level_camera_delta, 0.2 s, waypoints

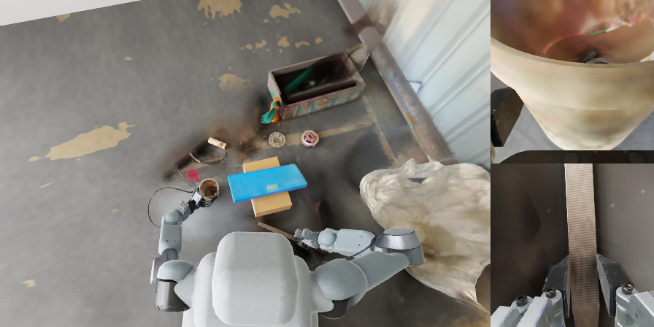R 266 1546 203, -32 94 14, 39 -1 92, 24. L -210 1525 473, 60 43 68, 75 0 -66, 94. Camera 1561, -1 92 39, 100 1 0

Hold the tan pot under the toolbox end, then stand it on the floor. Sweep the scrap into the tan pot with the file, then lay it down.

R500500500500500500476 L500500500500500500464
